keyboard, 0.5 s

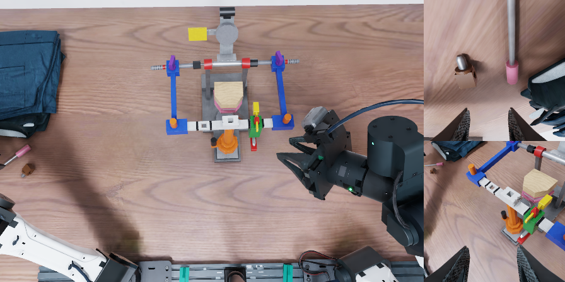R 132 587 191, -70 54 48, 64 17 75, 36. L -511 811 236, 37 88 30, -53 -6 85, 29. Camera 891, 0 94 33, 100 0 0

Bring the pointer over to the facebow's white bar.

R> a1 r2 x1 L> a24 f29 s1 k1 q5 l4 x1
